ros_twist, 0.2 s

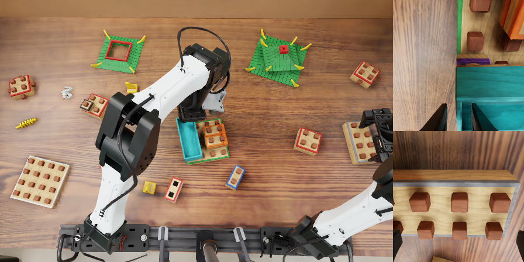R 264 -459 63, 1 11 -99, -100 -7 -1, 94. L 332 64 75, -8 27 -96, -98 -22 1, 19. Camera -7 14 837, 36 2 -93, 2 -100 -1

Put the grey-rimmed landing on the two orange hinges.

right_twist: {linear: {x: 0.001, y: 0.002, z: -0.022}, angular: {x: -0.02, y: -0.01, z: -0.01}}
right_gripper: {position: 0.095}
left_twist: {linear: {x: 0.004, y: -0.021, z: 0.094}, angular: {x: -0.01, y: -0.02, z: 0.00}}
left_gripper: {position: 0.020}
